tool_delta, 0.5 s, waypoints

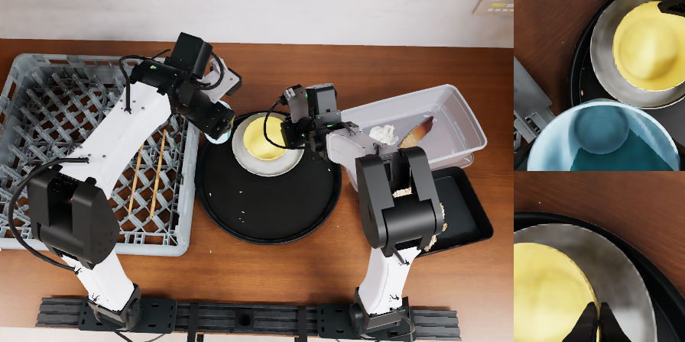R 65 849 499, -42 73 54, 86 13 49, 4. L -96 729 450, 27 92 30, 75 -1 -66, 75. Camera 912, -1 92 40, 100 1 0

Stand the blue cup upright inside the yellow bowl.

R487494510504495502524 L500500500501500500487
